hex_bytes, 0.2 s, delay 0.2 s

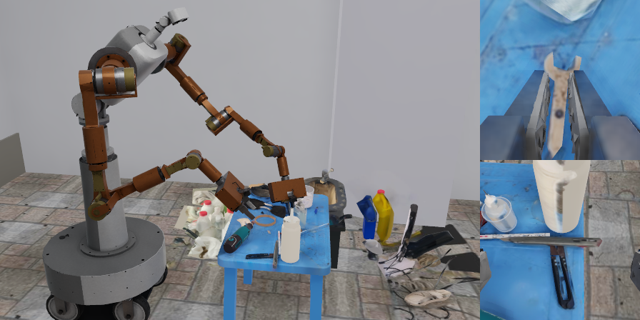R 42 724 1451, 70 71 -7, -10 0 -100, 69. L 225 894 1760, 17 88 -44, -93 0 -36, 8. Camera 910, 0 34 94, 100 0 0

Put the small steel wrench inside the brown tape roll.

8008008008008008002BD8087FB8047FF80D7FCF8F
